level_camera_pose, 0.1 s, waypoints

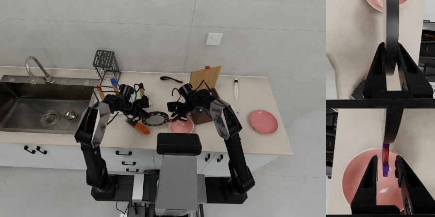R 72 897 502, -57 82 -5, -11 -1 99, 21. L -73 852 487, 70 71 7, 10 0 -99, 11. Camera 1051, 1 85 53, 100 -2 0
R518724376443582495489499599021 L482713372570571507510500401011

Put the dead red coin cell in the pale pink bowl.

R517725375444582495489499599022 L482713372569572507510500401000
